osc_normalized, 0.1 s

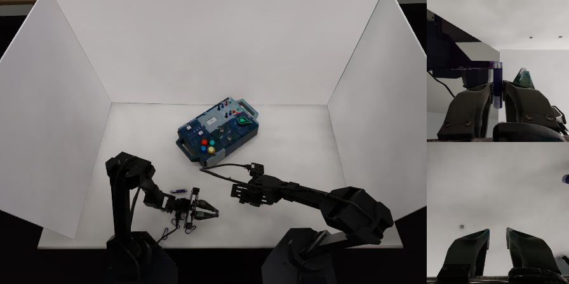R 185 -113 104, 4 13 -99, 23 96 13, 21. L 144 12 107, -17 -95 -26, 98 -17 -2, 12. Camera -127 5 1078, 51 0 -86, -3 -100 -2

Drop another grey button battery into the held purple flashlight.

[0.024, -0.072, -0.052, -0.003, 0.004, -0.007, 0.37, 0.000, 0.000, 0.000, 0.000, 0.000, 0.000, 1.00]
